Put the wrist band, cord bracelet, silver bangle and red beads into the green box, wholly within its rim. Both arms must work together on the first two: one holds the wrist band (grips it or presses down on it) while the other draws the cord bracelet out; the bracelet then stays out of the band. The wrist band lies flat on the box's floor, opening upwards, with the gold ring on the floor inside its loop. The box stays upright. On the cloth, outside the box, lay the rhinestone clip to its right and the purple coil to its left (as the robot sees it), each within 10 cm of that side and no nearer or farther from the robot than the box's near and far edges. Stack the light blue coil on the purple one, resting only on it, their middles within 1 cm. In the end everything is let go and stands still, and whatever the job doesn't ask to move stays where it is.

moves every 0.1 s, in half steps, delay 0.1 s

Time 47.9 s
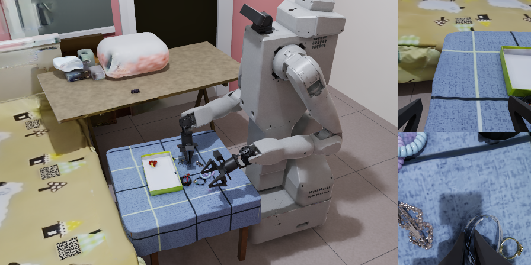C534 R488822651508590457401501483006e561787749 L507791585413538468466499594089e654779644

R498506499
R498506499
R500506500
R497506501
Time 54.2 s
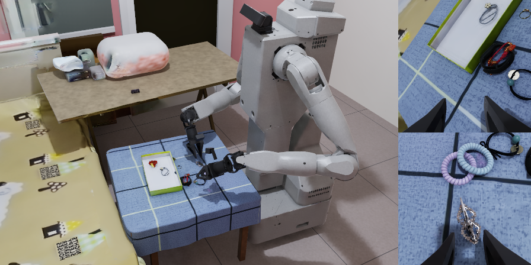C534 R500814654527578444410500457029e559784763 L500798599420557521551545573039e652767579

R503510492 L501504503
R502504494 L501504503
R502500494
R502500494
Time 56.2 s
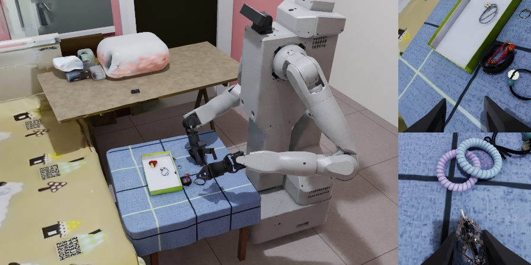C534 R503821650527579444410500457015e561785760 L500798599421557521551545573039e652767579

R500500500500500500486
R501502503500500500493
R499502502500500500493
R499502502500500500493
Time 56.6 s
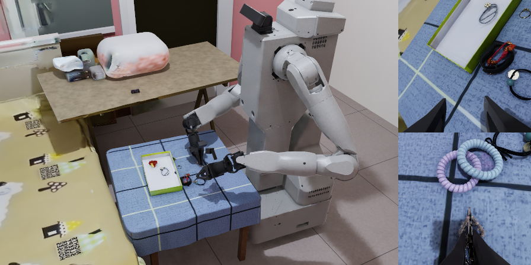C534 R503821650527578444410500457007e561785760 L500798599421557521551545573039e652767579

hold
hold
hold
hold
R499504502
R501504503
R501504503
R502504501
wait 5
R494466504500506500496 L483508530
R487430506500512500496 L467518558
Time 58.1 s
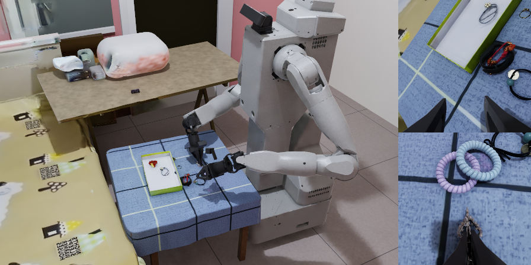C534 R503821650526579444409500458004e561785760 L500799600421557520551545573039e651768580

R443422522498522499496 L452522587
R398428536495532502496 L438512584501502503500
R369452551499540504496 L450504557491516501500
R374466549497538503496 L465498532482528498500
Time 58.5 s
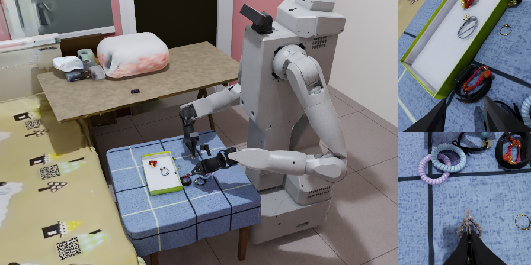C534 R490811656516579441403501475004e560784761 L494805618423559524555543571039e643774585

R380472544496536501496 L476496506473536497500
R378470544497536501496 L475496498471536498500
R372464544497538503496 L478496503472538496500
R373462540495536502496 L480496510474538495500
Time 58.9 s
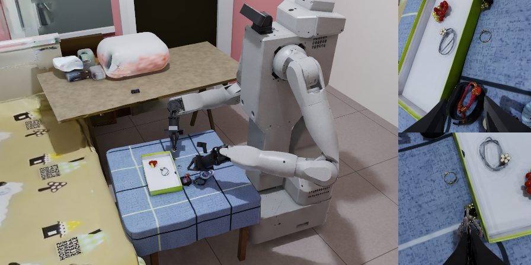C534 R465809668499580440400501503004e555784759 L490807624433567532572551547039e631772575

R383486537495536502496 L476494506476536496500
R391510533495536502496e483508441 L476492502475534498500
R436532513496528501496e508514435 L477494505475536498500
R477546492494520500496 L478496509475536498500
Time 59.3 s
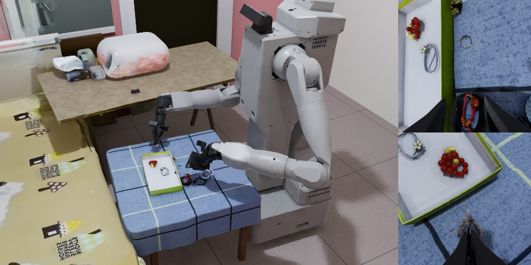C534 R439812680479580444405498532004e551785751 L489809629448576538585552512039e617768567

R505538479492508499496 L476496508475536498500
R505524487494502500496 L475494510476536496500
R495506496 L473492511474538495500
R487498500 L471492517473540497500
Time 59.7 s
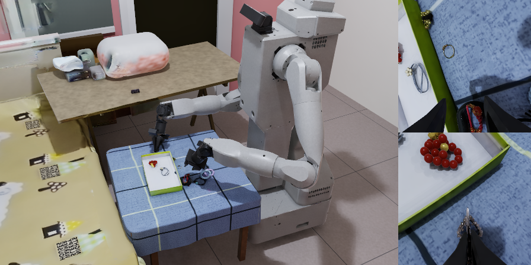C534 R442821677480579442406501534004e555787745 L487811631463586535586546479039e604765564

R491490497497500503516e500502483 L470490519475540498500
R490488499497502501516e502502484 L472492520478538496500
R493484495497502501512 L474492518478536496500
R497484490 L474494518478536496500
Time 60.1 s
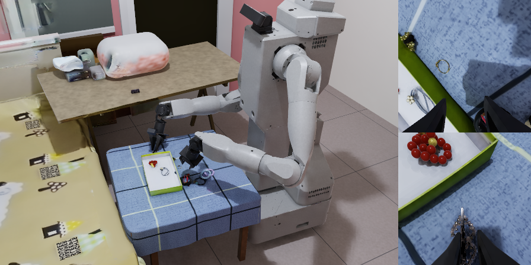C534 R440821678478579443406500535018e555787744 L485812635475592530579538451039e592764564

R497484490 L476494519478536496500
R496484492 L474494518478536496500
R498486493 L476494519478536496500
R497492497 L476496519478536496500
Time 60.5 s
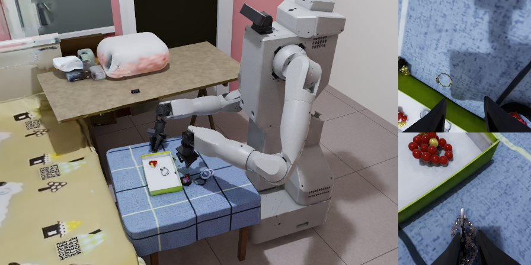C534 R441821678479579443406500535018e555787743 L482814640487598518561522424039e578762567

R499494497e503502486 L478496520480536497500
R498496499e503502484 L478498520480534497500
R497496497 L479500518478534496500
L478502520478536496500e432472518
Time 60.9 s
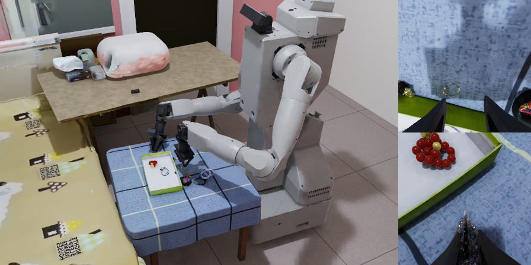C534 R441821677479579443406501535018e555787742 L480815643493600506543509410039e569761571

L478508520488522498500e445476512
L472508513495508502500
L478508503
L494514500
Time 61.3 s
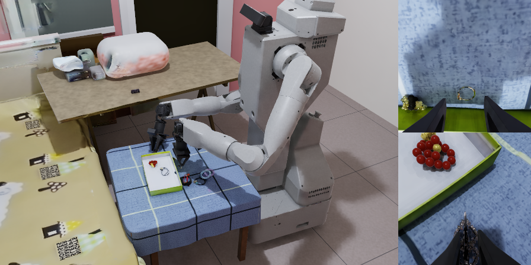C534 R441821677479579442406500535018e555787741 L477818646494600499530501405039e560758574

L500508500
L499502497e492490493
Le492488493
L498498495
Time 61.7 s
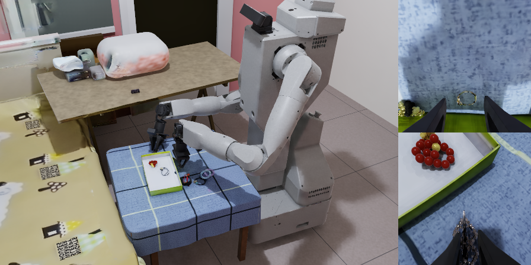C534 R440821677479579443406500535018e555787742 L478821647495600498528500404039e560758574

L489490494
L491492495
hold
hold
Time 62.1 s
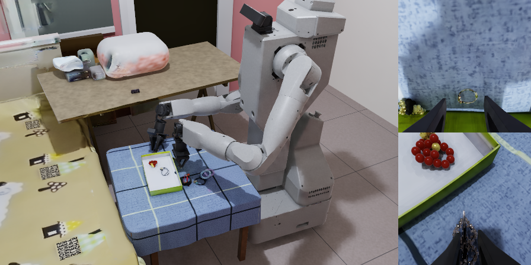C534 R440821677479579443406500535018e555787742 L477820647494600498529500404039e559757574

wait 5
L504508499
L507516498
L507520498
L505520498
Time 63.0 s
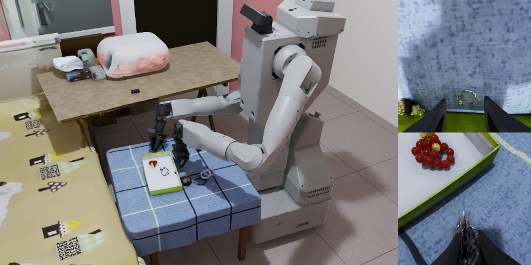C534 R441821677479579443406500535018e555787741 L477820646494600499530501404039e559757574

L503516499
L504514501e494496498
L506512502e494494498
L502508501
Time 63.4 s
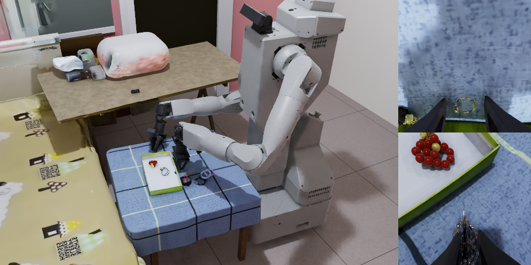C534 R440821677479579443406500535018e555787741 L477823646494600499529500404039e559757574

L503510499501498498474
L503508499501498498474
L504504501500500500486
L504504499498500499492
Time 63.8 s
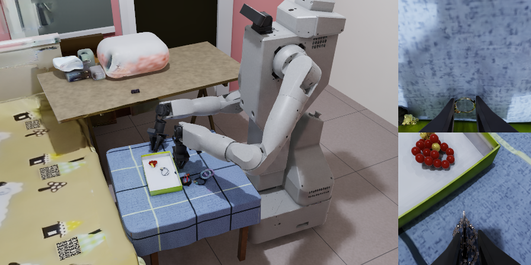C534 R440821677479579443406500535018e555787741 L477823646494600499530501405022e559756573

L503502499500500500492
L504502501500500500492
L503502499
hold
L504504501
L502502501
L502470501
L502438501
L492412487
L475394470
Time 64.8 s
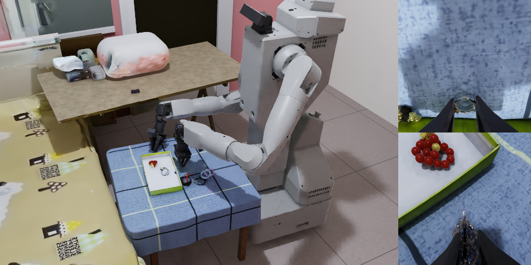C534 R440821677479579443406500535018e555787741 L479818646496600499530500405022e559755571

L455430429499496504490e483442452
L446478400e492446450
L445510381
L446518379498494499490
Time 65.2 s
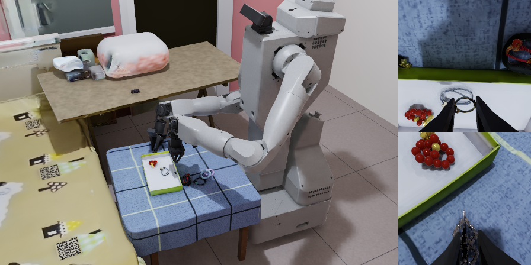C534 R440821677479579443406500535018e555787741 L470806633494600499530501405022e556746564

L456530404
L461538418
L476542449
L488542474
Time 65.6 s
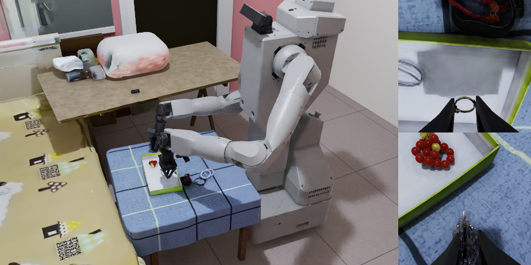C534 R440821677479579443406500535018e555787741 L462813613495600498533500406022e558743560

L497534497e492496504
L499528508e490494503
L498518506
L492508506
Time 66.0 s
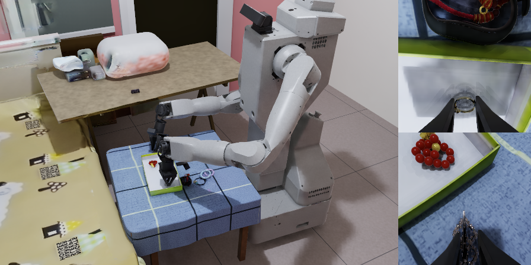C534 R440821677479579443406500535018e555787741 L463821611497600498532500405022e558744561

L492502504499498502514
L495500507499498502507
L495498507
L496498505
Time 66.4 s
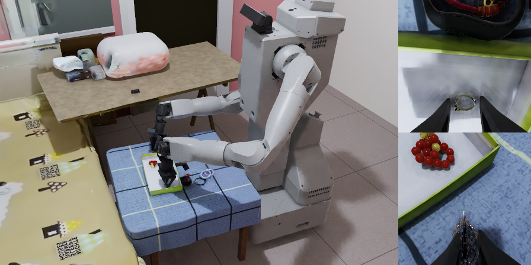C534 R440821677479579443406500535018e555787741 L462822611496600498534500406030e557744561

L496498505
L496498505
L498498506
L499498504
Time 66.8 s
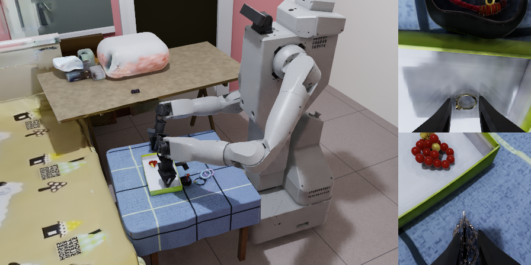C534 R440821677479579443406500535018e555787741 L462822611495600498534500406029e557744561

hold
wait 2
R498486499 L498488499
R498474499 L497476501
R496460501 L498466499
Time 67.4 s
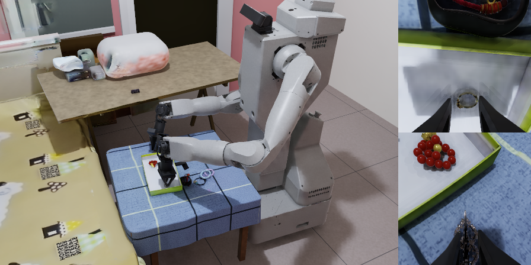C534 R441820677479579442406501535018e555787742 L461821612495600498533499406029e557744561

R496456501 L496458499
R526462486504488501500 L505452498503498497500e495470479
R560470468506476500500e508500513 L515450499505496493500e495468477
R584472454509466499506e509500516 L535462508503494491500
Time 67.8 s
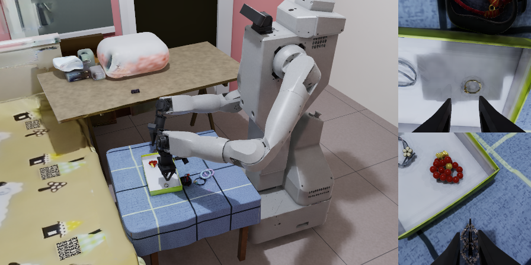C534 R446810673484580442404500527018e554787743 L463812613498600500534501406029e556740559

R592474450511462500506 L554478521505492487500
R579478456507474498500 L582494538509492482495
R550482480504492501500 L601504544509490480495
R518492498 L613512547509490480500
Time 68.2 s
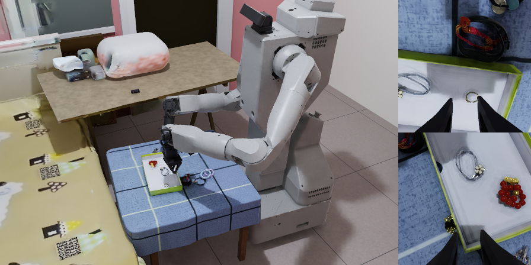C534 R461804663495582443400500509023e555787746 L475807620507600505541501409024e559739556

R510504501 L613514547510490478500
R502506505 L603514543509490480500e530500481
R501504504 L595512538509492482500e525496483
R501504504 L570512525505494487500
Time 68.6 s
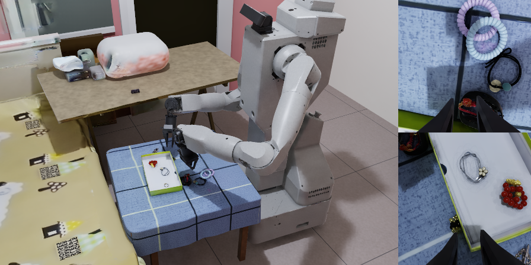C534 R463804663495582443400500508023e556787746 L498811630522597512547500412024e565741553

R501504504 L545510516503494491500
R499504504e505502491 L531516513502498494500
Re503502491 L524520509e502492494
L520522505e498490493
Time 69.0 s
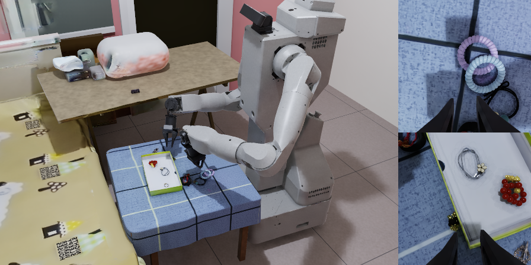C534 R462805664494583444400499509023e556787746 L502812633524596514549501413024e567741552

R504500495 L510514497
L494500494
L496496494
L499500496
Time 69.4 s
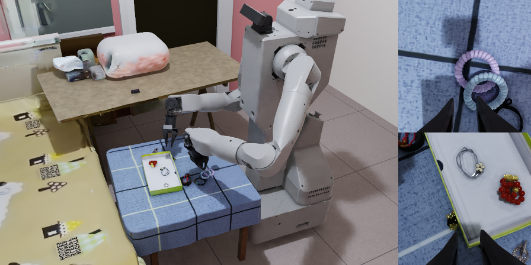C534 R462805664494583444400499509023e556787746 L506815634526596514548500412024e568741552

L499500496
hold
hold
hold
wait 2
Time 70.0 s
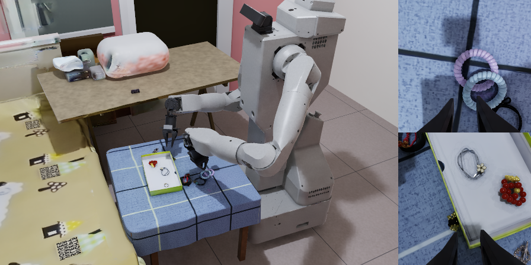C534 R462805664494582444400499509023e557787746 L506815634526596514548500412024e568741552

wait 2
L504510499
L509520499
L511524500
L513524500
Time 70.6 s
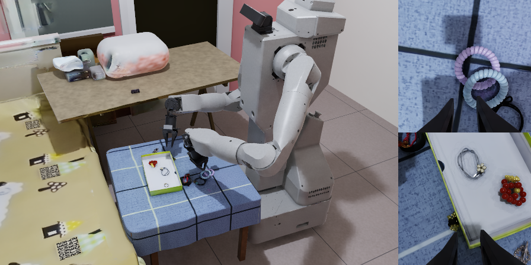C534 R462805664494583444400499509023e557787746 L505816633524596514549500413024e568741552

L512522502
L511518504
L507514505
L506510506
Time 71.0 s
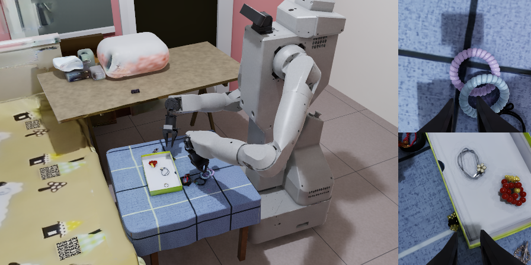C534 R462805664494583444400499509023e557787746 L506819633525596514549500413024e569742552

L507508505501500498495e496496499
L507506505501500498495e496494499
L502502501500500500490
L497500501500500500491
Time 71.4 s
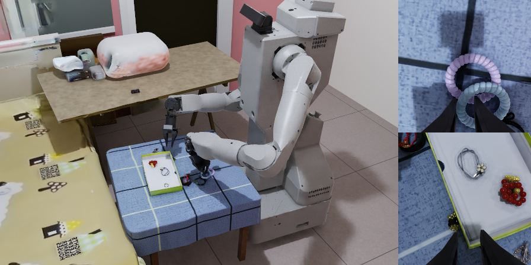C534 R462805664494583444400499509023e557787746 L507821633525596514549500413014e569742552

L501500503500500500493
L501500503500500500494
L504502501500500500495
L501500503500502500495
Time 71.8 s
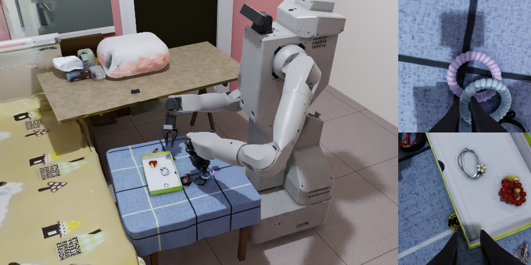C534 R462805664494583444400499509023e557787746 L507821633525596514549500413012e569742552

L501500503500500500505
hold
hold
hold
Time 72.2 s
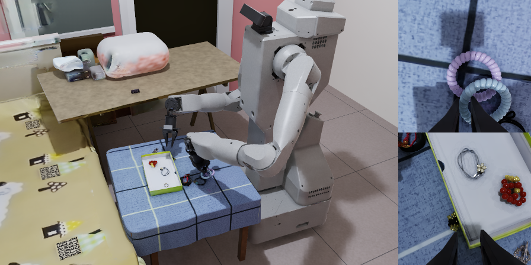C534 R462805664494583444400499509023e558787746 L507821633525596514550500413012e569741551

R533504486502494501500 L506472494
R563506472504488499500 L508444488501500498500
R593512459508476501500 L528442452504500495500
R600512459510470501500 L536454417504498495500
R589510466509470503500 L553476392503498492500
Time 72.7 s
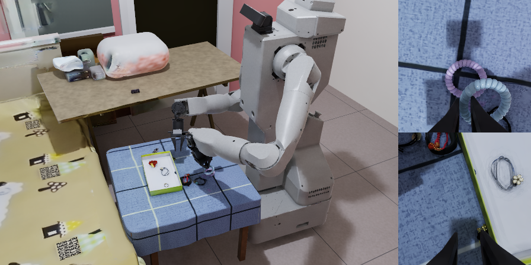C534 R477807656501585447400499497023e561787747 L511812631528595517548502412012e572738548

R578508472509472503500 L561488388501498492500
R571508474509472503500 L563488395503498492500
R569508474509474503500 L564486398505498493500
R563506473508476503500 L558488402503498492500
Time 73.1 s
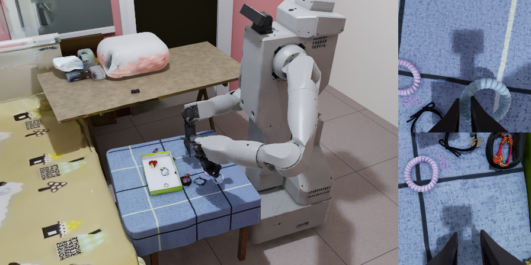C534 R497810649512588455404500474023e561787750 L524809607533592519548501412012e589728536

R556502473508478503500e471492517 L554490407503498492500
R553504476507478505500e464492517 L542492430
R545504480507478505500 L534494446
R538508482507482505500 L518496474
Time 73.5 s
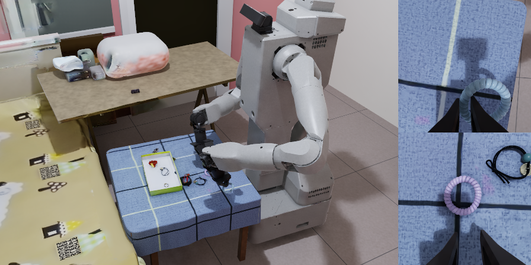C534 R509811643518590461409500459023e558786752 L532808593536591520549500413012e600721531

R538512477505482504500 L506496494
R528516480502490501500e480496501 L501498504
R515518486e483496505
R500516494
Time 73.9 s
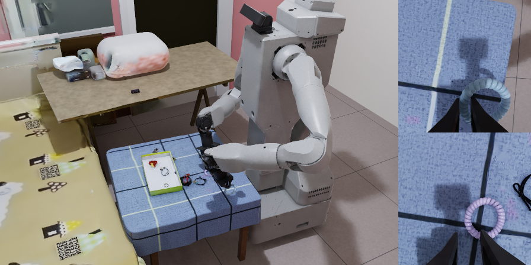C534 R518814639521591465413501450023e556786751 L534807591536591520549500413012e603719531

R494516500
R496510501
R496502499
hold
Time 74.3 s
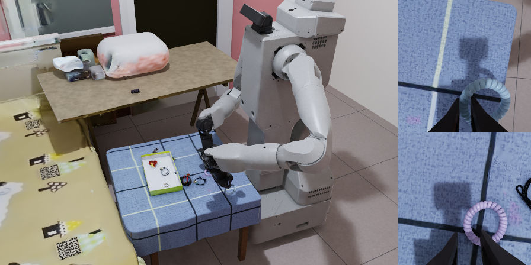C534 R517816638520592465413501451023e556786751 L534807591536591520549500413012e603719531

hold
R496502501
R496502501
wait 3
R504510499
R510518495
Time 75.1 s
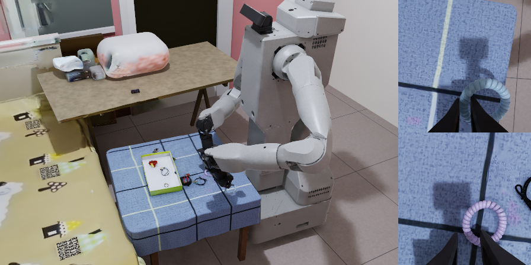C534 R517816638520592465413500451023e556786751 L534807591536591520549500413011e603719531

R513524494
R515524495
R511518493
R506514494
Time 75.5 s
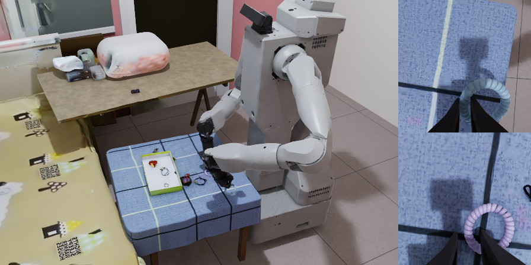C534 R518821637519592465413500451023e557786751 L534807591536591520549500413011e603719531

R506512496e496500501
R506508496e494498500
R504504499502498501495
R500504500502500501495
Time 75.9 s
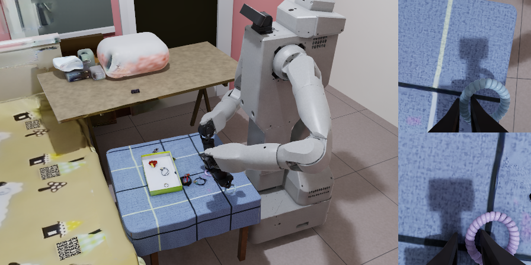C534 R519822636520592465413500450022e558786751 L534807591536591520549500413011e603719531

R500502500500500500490
R499502502500500500491
R499502502500500500492
R499502502500500500494
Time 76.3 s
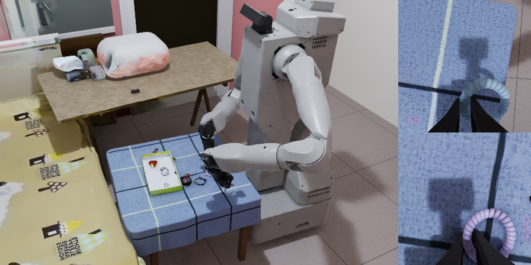C534 R519822636520592465413500450012e557786751 L534807591536591520549500413011e603719531

R499502502500500500494
R499502502502500501495
R499502502502500501505
hold
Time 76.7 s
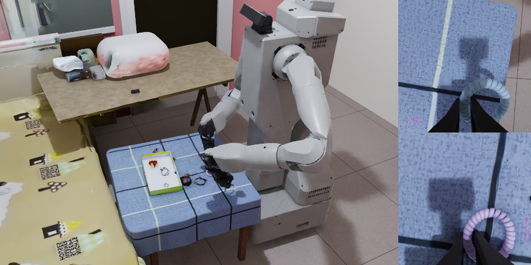C534 R520822636520592465413500450011e557786751 L534807591536591520549500413011e603719531

hold
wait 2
R498470499
R496438499500502500500
R472420471498504499500
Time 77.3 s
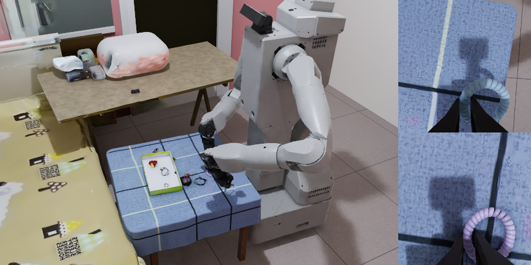C534 R520821637520592467413501451011e556786750 L534807591536591520549500413011e603719531

R449414441496506501500
R431446425495508502500
R434470417495506502500
R441490422498504499500
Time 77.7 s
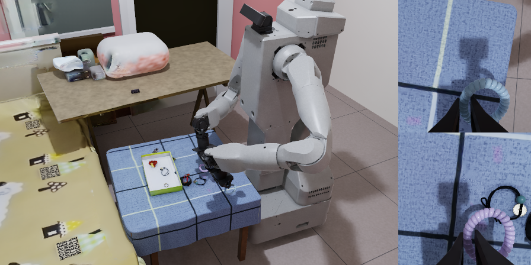C534 R509809628517592466411500455011e546785741 L534807591536591520549500413011e603719531

R444494425496504499500
R446492426496504499500
R448490426496504499500
R447488428496504501500
